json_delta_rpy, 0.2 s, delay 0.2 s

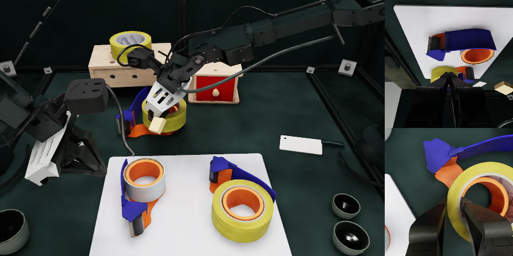R 90 76 68, 22 46 -86, 90 -44 -1, 17. L -152 150 141, 4 -59 -81, 100 4 2, 0. Camera -502 23 510, 77 -5 -63, -5 -100 2

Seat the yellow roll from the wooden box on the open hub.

{"right": {"position": {"x": -0.3, "y": 0.0, "z": 0.0}, "grip": 0.00}}
